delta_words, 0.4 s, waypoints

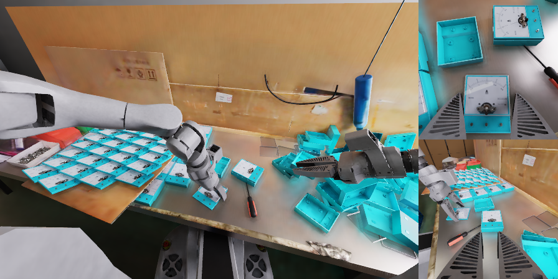R 311 417 411, -65 58 48, 60 0 80, 31. L 13 562 426, 20 94 26, 80 0 -60, 107. Base. Camera 578, 0 59 81, 100 0 0

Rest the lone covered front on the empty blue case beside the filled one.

R tipaway 0 open 1 L right 1 up 4 away 5 tipaway 1 open 2 B500500500
